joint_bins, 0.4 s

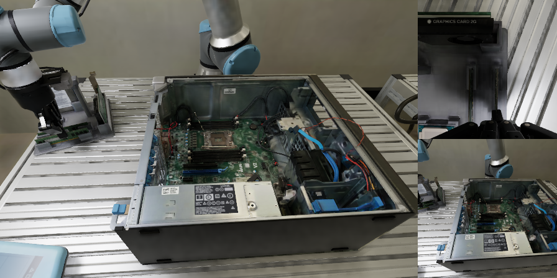R joints 19 -69 111 -131 -90 0, 302 -466 42, -1 0 -100, 95 31 0, 2. Camera 761 -85 469, -69 6 -72, 7 100 1

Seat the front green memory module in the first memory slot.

128 123 125 136 128 128 0
